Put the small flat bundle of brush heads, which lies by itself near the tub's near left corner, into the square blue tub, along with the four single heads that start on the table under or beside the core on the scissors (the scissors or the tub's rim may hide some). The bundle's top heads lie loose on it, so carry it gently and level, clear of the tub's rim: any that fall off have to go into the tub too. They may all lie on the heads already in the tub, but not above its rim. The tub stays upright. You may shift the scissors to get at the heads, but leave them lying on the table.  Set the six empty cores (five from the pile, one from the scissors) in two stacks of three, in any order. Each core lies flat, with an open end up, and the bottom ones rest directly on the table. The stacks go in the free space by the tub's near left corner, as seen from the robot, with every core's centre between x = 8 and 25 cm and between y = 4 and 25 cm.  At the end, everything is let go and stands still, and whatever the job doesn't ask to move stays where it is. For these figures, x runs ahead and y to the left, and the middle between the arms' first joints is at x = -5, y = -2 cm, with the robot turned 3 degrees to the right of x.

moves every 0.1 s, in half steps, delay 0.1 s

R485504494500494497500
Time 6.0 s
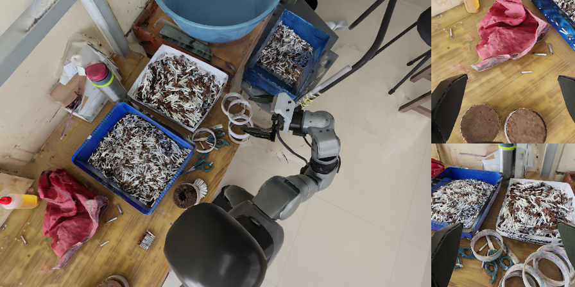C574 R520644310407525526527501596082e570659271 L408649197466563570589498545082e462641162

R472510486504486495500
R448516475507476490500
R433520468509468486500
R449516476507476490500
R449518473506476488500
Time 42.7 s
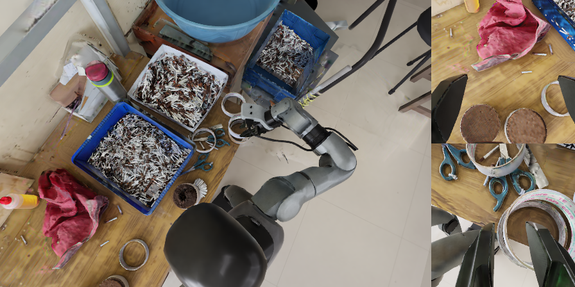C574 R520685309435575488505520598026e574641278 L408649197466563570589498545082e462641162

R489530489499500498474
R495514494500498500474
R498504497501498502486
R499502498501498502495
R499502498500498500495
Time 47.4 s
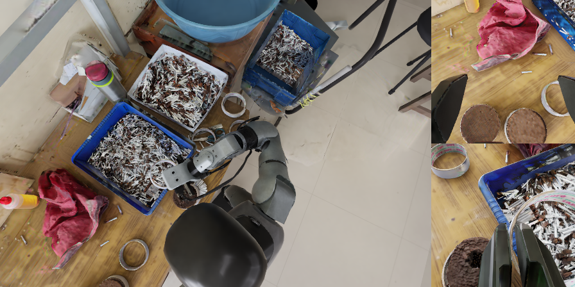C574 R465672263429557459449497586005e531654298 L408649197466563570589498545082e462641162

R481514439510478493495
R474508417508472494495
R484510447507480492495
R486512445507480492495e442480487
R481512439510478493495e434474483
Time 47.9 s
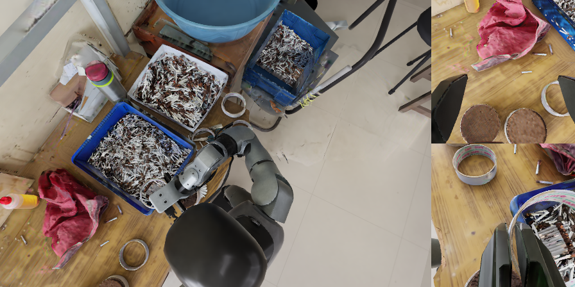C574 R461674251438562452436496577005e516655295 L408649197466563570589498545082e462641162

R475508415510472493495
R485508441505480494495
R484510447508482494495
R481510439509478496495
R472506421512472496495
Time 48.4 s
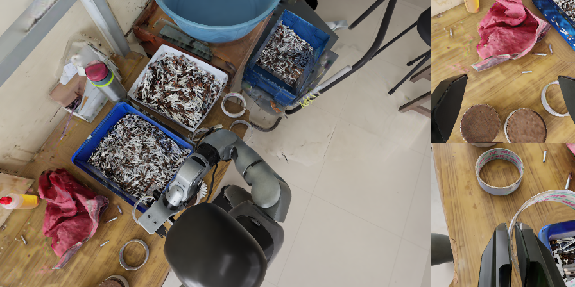C574 R457676237450567445425498566005e504651290 L408649197466563570589498545082e462641162

R478506451510482497495
R477506450509482498495
R475506441509478498495
R471504419510472497495
R477504450509482498495
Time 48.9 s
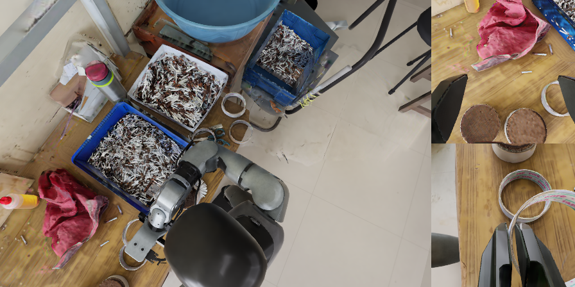C574 R453677223464571440414500551005e493646281 L408649197466563570589498545082e462641162

R476516453509484498495
R474524447507482500495
R471526436508480501495
R474540459508488504495
R477554477506494505495
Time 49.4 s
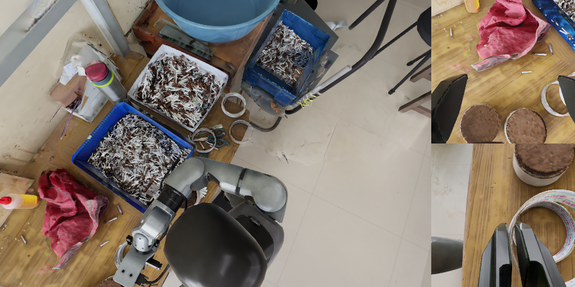C574 R449681210476575438408503539005e487642269 L408649197466563570589498545082e462641162

R484552489505498506495
R490542493505498506495
R493524498505496506495
R496514495505496506495
R496506495505496506495
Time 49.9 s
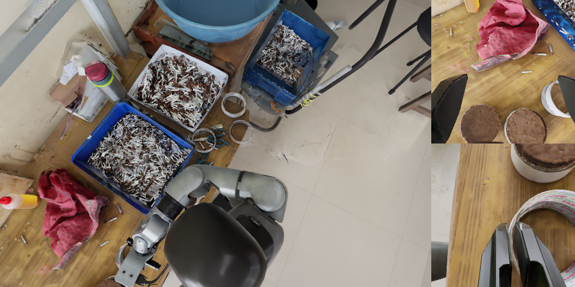C574 R447690208476575439408503540005e487645265 L408649197466563570589498545082e462641162

R499506496504496505495
R499506496504496505517
R500504497504496505517
R500502497504496505513
R500498493504496505500
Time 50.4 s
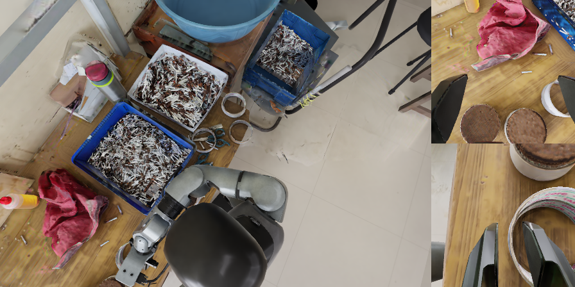C574 R446691209475575438408503540021e487646265 L408649197466563570589498545082e462641162

R500498493505494506500
R498498497504496505500
hold
R500480503
R502462506
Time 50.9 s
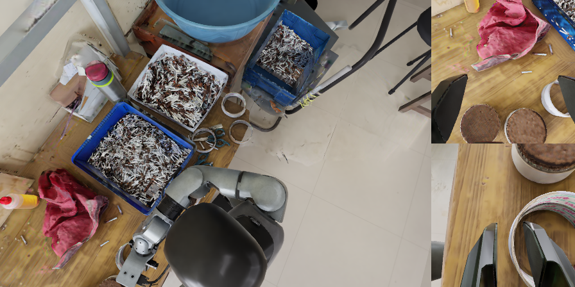C574 R446691208475575440407499538021e487645265 L408649197466563570589498545082e462641162

R506442508
R509434508
R506454505
R507476500
R503492498
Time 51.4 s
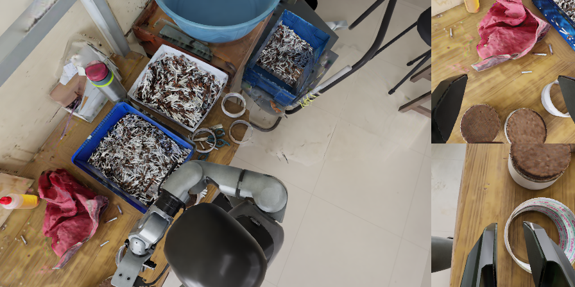C574 R447681210475576440407498537021e486640267 L408649197466563570589498545082e462641162

R502494499
R500496500
R500496500
hold
hold
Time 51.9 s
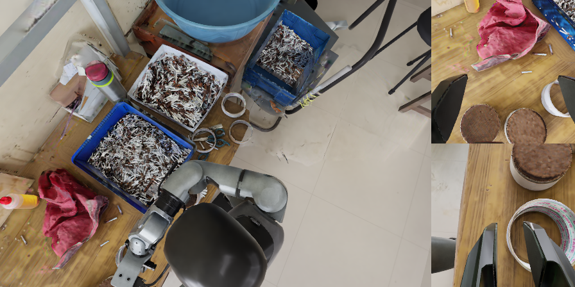C574 R447681209475575439407500537021e486640268 L408649197466563570589498545082e462641162

hold
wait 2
R509490518
R517480535500502500500
R525478556497510502500
R532482561495518504500
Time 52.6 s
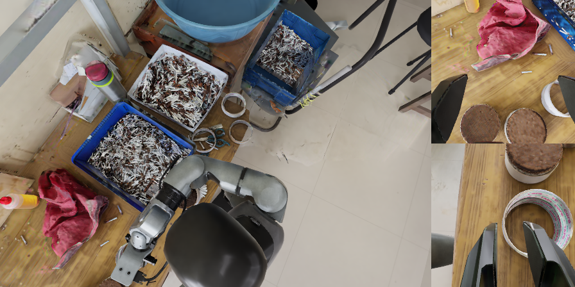C574 R448678216472575440409499541021e488641273 L408649197466563570589498545082e462641162

R529486558495518504500
R531486557495520506500
R527490565493524508500
R526492561493524508500
R525490562495524509500
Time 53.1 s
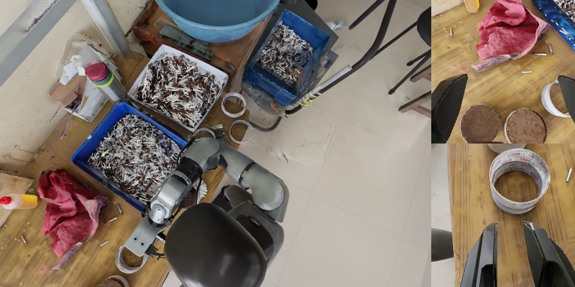C574 R454677230459572444417497556021e496646285 L408649197466563570589498545082e462641162

R526490563493526510500
R523492563493526508500
R523492560492526509500
R524492565492528509500
R522494561495526509500e572502535
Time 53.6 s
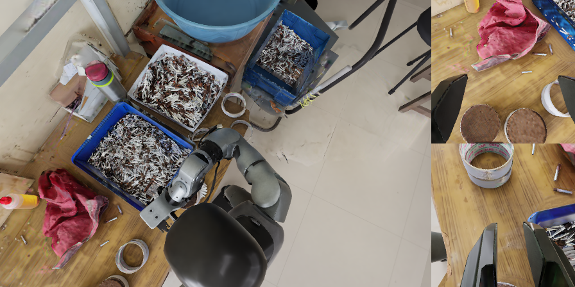C574 R459676245444567452432496573021e509652293 L408649197466563570589498545082e462641162

R519488558493526510500e573496530
R522490561492526509500
R523494556490524507500
R522490559493524510505
R524490565493528510505
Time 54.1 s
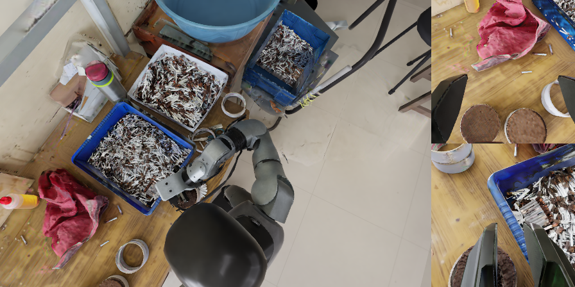C574 R464675260431562462449496586022e527652299 L408649197466563570589498545082e462641162

R524490570496528511500
R529490564496526511500
R536492563496526508500
R543494566498526507500
R527490545499516508500
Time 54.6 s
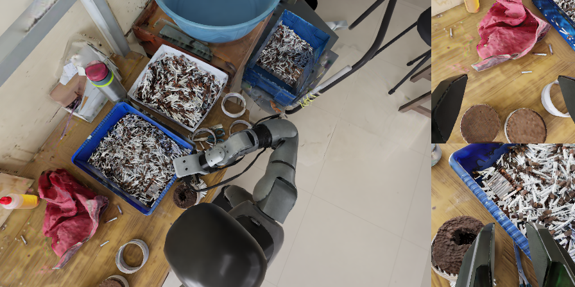C574 R473676274423559476470499595026e546649298 L408649197466563570589498545082e462641162

R532490541500514507500
R546494543501516504500
R561500554503520500500
R538490539504512505500
R538488536505508504500
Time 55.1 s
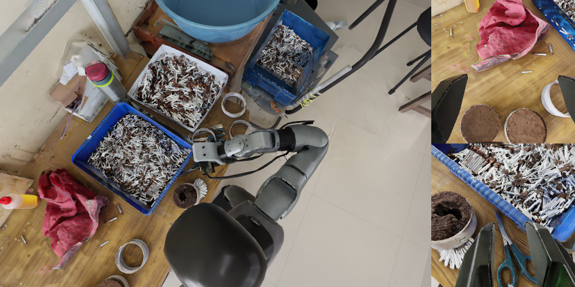C574 R484676284420558486484502599026e562644291 L408649197466563570589498545082e462641162

R552498535504510499500
R571506544504514495500
R548498533506508498500
R552500531508506497500
R563508530504508495500
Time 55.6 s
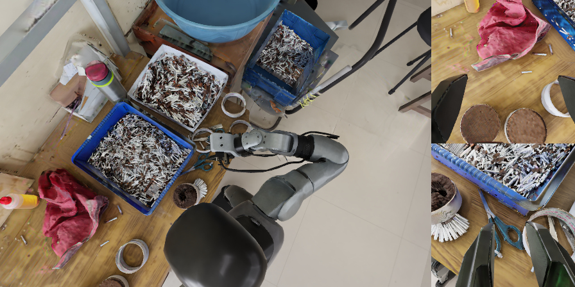C574 R494676291420559492491501600026e572642281 L408649197466563570589498545082e462641162

R581514536503512490500
R558508526504508492500e526478458
R558510526504506492500e521476461
R566514527502506493500
R580518535501510492500
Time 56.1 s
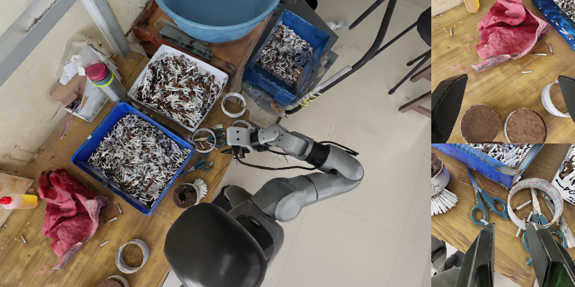C574 R507677296421562498498500600026e578640271 L408649197466563570589498545082e462641162

R561516524501508492500
R554522521501504492500
R549528518500504493500
R552534518497504492500
R546534510497504492500
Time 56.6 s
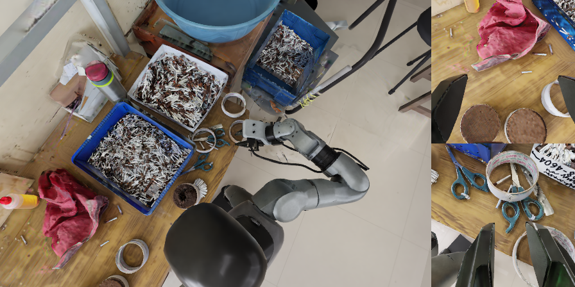C574 R518679303422563503502498600026e580640265 L408649197466563570589498545082e462641162

R539530508497502492500
R527522502498502494500
R524522502496500495500
R522520499496500495500
R523522500496502495500
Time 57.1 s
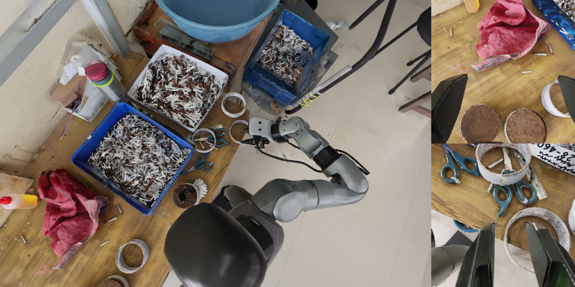C574 R522682306423564504503498600026e580641264 L408649197466563570589498545082e462641162

R520520497496502495500
R520520497496500495500
R520520497496500495500
R520520497495500494500
R516518495496500495500
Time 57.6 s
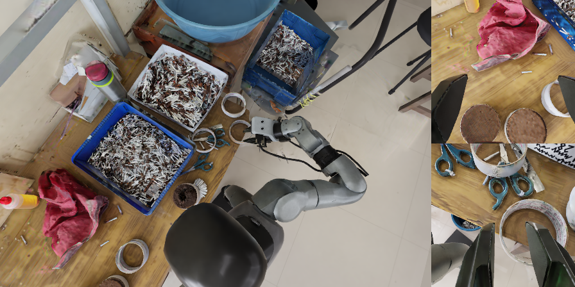C574 R524684307423564504504498600026e579642264 L408649197466563570589498545082e462641162

R512514493496500495500
R511510491
R511510491496500495500
R511510491496500495500
R511510491496500495500
R510510493496502495500
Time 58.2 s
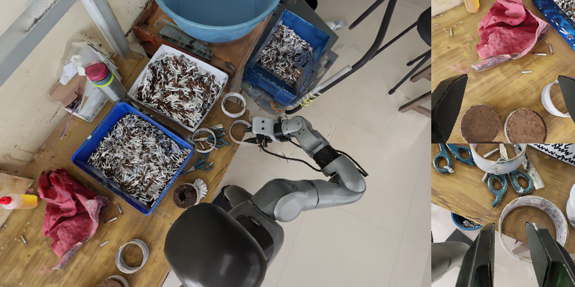C574 R525685307423564504503498600026e579643264 L408649197466563570589498545082e462641162

R506506495
R503504498
hold
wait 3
R492510499
R480522497
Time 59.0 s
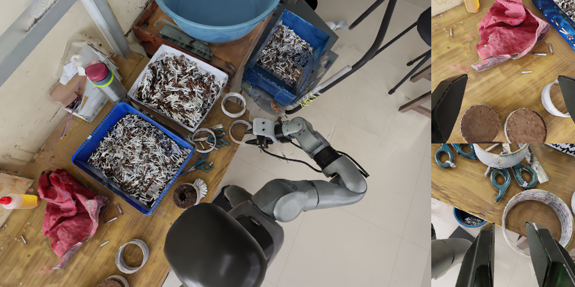C574 R526686306424565503504500600026e579643264 L408649197466563570589498545082e462641162

R466538496
R460548493
R468546494
R479542496
R492528499499500498474
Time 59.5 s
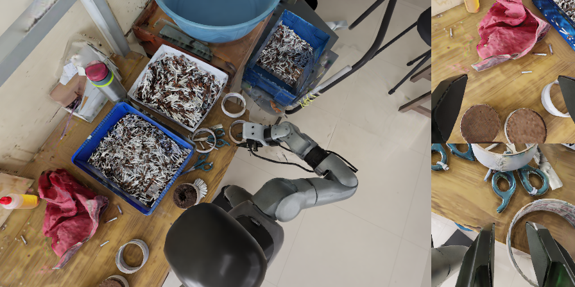C574 R519694305424565503504499600026e577647267 L408649197466563570589498545082e462641162

R494514499499498498474
R498502501500498500487
R500502500500500500493
R500502500500500500494
R500502500500500500494
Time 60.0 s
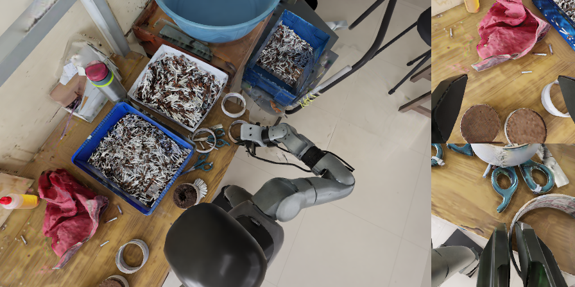C574 R519696305424565503504499600007e577648267 L408649197466563570589498546082e462641162

R500482500
R500460500
R498434501
R491416502
R491438502
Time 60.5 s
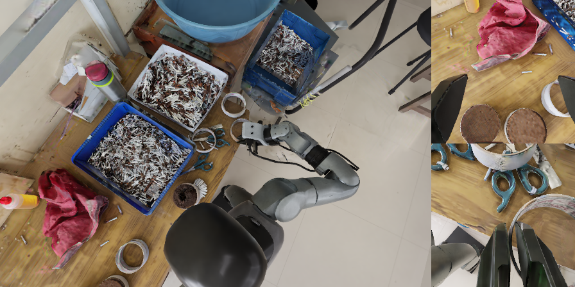C574 R520689305426567504504500600007e578645267 L408649197466563570589498546082e462641162

R491464502
R493484500
R494490499
R494492499
R497494500
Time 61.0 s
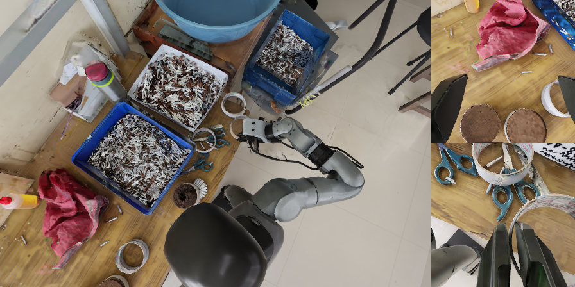C574 R519685306425566504504499600007e579642267 L408649197466563570589498546082e462641162

hold
hold
hold
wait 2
R492480496500498500494
R484460492498496501494
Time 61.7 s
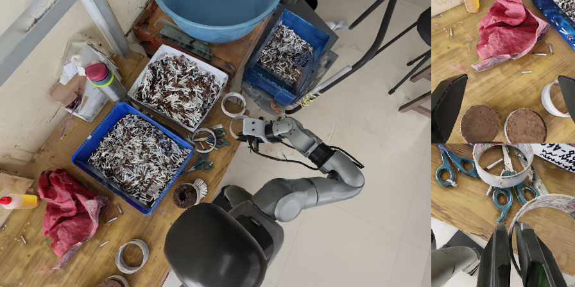C574 R518684305424565503504499600007e578642268 L408649197466563570589498546082e462641162

R458460482499492506494
R438470475499490508494
R432482471497490510494
R430488465496488511494
R430492465496488511494
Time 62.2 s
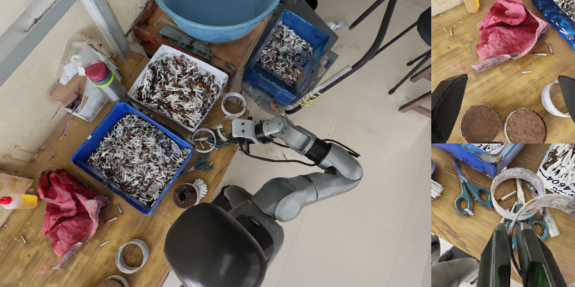C574 R508677301421562497496499600007e577641273 L408649197466563570589498546082e462641162

R426492463497488510494
R451498472496492505494
R451498469495492504494
R444496467495490506494
R428492459496486508494
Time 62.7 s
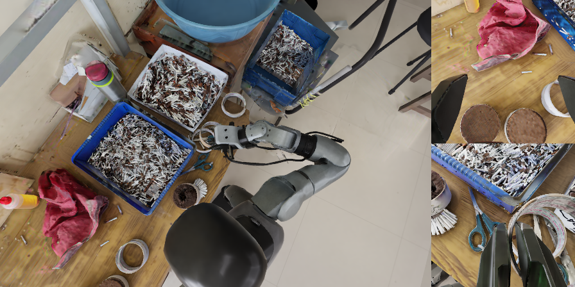C574 R494674295418556490487499599007e572643281 L408649197466563570589498546082e462641162

R454502470495490504494
R458504464496488501494
R453502458498486501494
R439498446500482503494
R461508459497488500494
